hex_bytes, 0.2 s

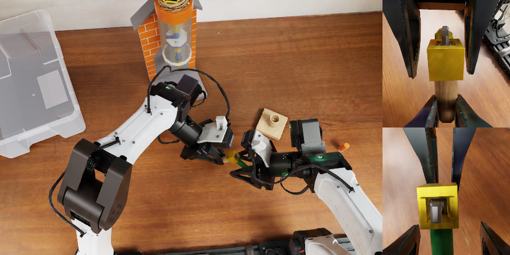R 118 772 203, -82 56 12, 32 28 90, 51. L 74 764 218, 70 57 -42, -34 -25 -91, 15. Camera 893, 0 93 37, 100 0 0

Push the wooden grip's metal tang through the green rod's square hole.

8057FF7AE7FA8057EB7BD7FF8058008007F47F8FFF
